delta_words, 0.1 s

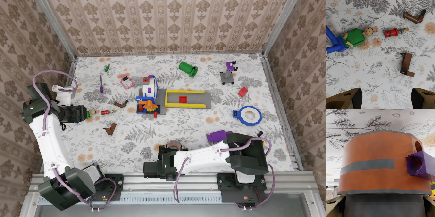R 18 868 284, 6 70 71, -99 -4 13, 66. L -372 730 391, 9 88 48, 99 -11 1, 47. Camera 948, -3 87 49, 100 3 0

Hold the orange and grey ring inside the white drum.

R down 16 away 1 ccw 1 tipright 3 close 40 L right 0 open 1
